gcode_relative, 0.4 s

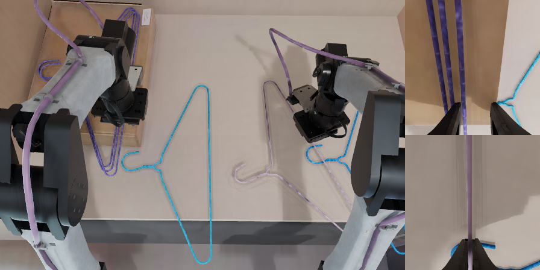R 348 -234 29, -8 -1 -100, 40 -92 -3, 3. L 355 177 94, 0 0 -100, -6 -100 0, 25. Camera 18 15 836, 38 0 -93, 1 -100 0

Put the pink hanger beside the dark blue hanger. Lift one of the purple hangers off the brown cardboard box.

T1 G91 G1 X-4.7 Y-48.7 Z0.6 A-0.1 B-0.2 C-7.5 S0.0
T2 G91 G1 X1.1 Y-0.1 Z0.2 A0.0 B0.0 C0.0 S23.7
